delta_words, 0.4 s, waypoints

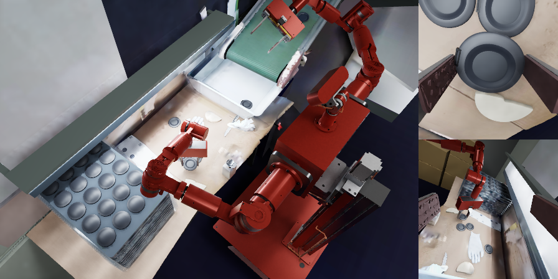R 209 776 953, -69 24 -68, -70 -48 53, 94. L -90 1226 643, 0 100 0, 100 0 -1, 67. Camera 1281, 0 85 53, 100 0 0

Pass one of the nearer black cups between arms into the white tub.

R down 1 tipaway 0 L right 140 up 50 away 100 tipaway 16 cw 8 tipright 20 close 11
